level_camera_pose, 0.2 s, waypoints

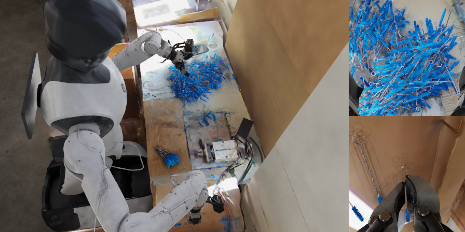R 78 1178 223, 1 95 -31, 13 -31 -94, 1. L 84 1016 980, 80 59 -10, -14 1 -99, 120. Camera 1202, 0 84 55, 100 0 0
R520794306501595469513469406001 L521754495580559490486501401120

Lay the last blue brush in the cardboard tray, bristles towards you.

R519796306501595468513469406000
